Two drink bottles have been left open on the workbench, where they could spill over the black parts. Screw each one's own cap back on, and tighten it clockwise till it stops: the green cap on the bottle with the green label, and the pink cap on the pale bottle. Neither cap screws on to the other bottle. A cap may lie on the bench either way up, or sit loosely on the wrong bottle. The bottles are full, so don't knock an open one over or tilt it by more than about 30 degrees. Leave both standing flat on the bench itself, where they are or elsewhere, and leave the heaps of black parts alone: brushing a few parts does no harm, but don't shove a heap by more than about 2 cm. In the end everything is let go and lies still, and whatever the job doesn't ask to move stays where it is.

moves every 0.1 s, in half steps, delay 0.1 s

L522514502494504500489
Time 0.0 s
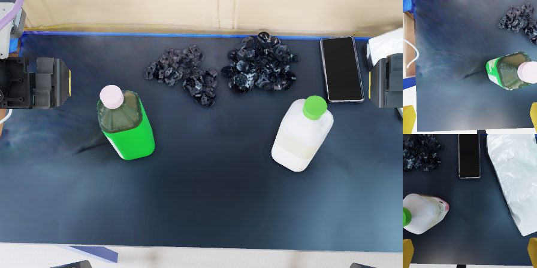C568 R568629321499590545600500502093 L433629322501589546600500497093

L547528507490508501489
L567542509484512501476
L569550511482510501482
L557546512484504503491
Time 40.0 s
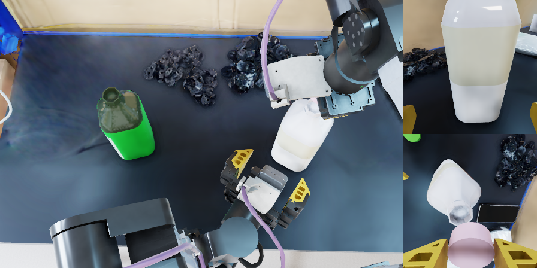C568 R539640323494598521482478596034 L527680308552514584585501447093

R500520496488542503490 L543516547
R500522496486544503490 L540522553
R502520494488540501490 L528530552497500510500
R501516492490530501490 L516530535497502512500
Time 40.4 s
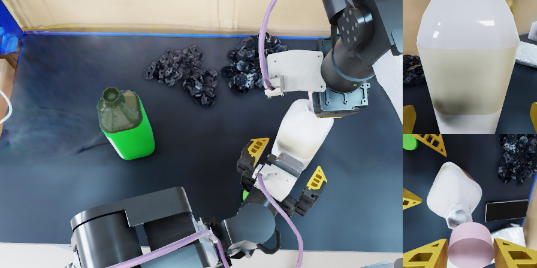C568 R539642324495598518500482598034 L535679315552512584585497447093

R503516490488530501490 L514528529497502512500
R501518488488528499490 L512526527497502512500
R501520488488528499490 L510526529497502512500
R501518488488526499490 L506526526497502512500
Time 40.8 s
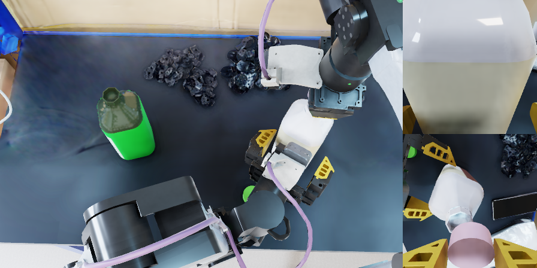C568 R539643324496599516512485598034 L539680319553512584585497447093

R501518486488522499490 L506526522497502512500
R501516486490518499490 L503526518497502512500
R501520488488522499490 L499524514499500512500
R501524486484530499490 L495522510499500512500
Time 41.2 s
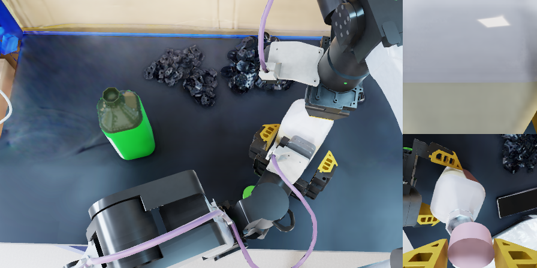C568 R539644324496599514520487597034 L540681321553512584585497447093

R501530486482534497490 L493520509499500512500
R501526486484528497490 L493518509499500510500
R501518486488518497490 L493518509499500510500
R503512484490512499490 L494516506499500510500
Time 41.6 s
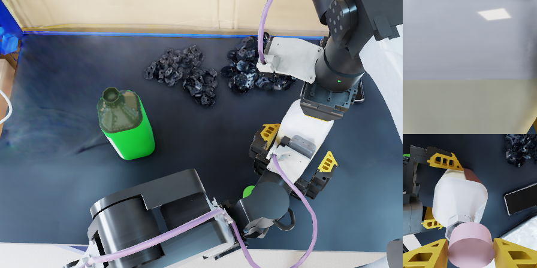C568 R539646324497599511531491595034 L540682321553513584585498447093

R503510484492508497490 L496514504499500508500
R501510486492506497490 L498508500
R501510486492504497490
R501510488492502499490
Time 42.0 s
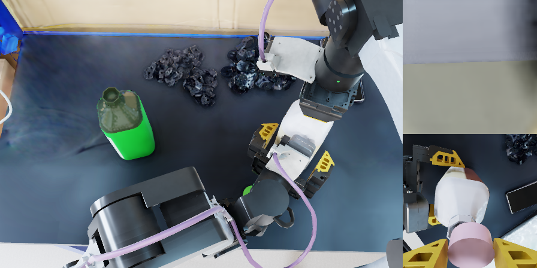C568 R539646324498600510534492594034 L539684322553516584584501447093

R499510490494502498490
R499508492
R500506494
hold
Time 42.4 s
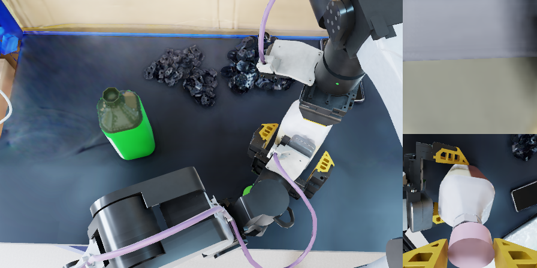C568 R539648322498600507536494593034 L539684322553516583584501446093

hold
hold
hold
L500498500500500498476
L500498500500500498476
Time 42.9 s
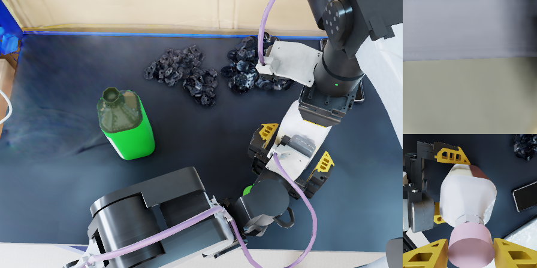C568 R539648322498600506536495593034 L539684322553516584584501447081

L500498500500500498488
L502500498500502500494
L502498498500500500494
L502500498500500500494
R500508502498484498490 L502500498500500500504
R500518502494468496490
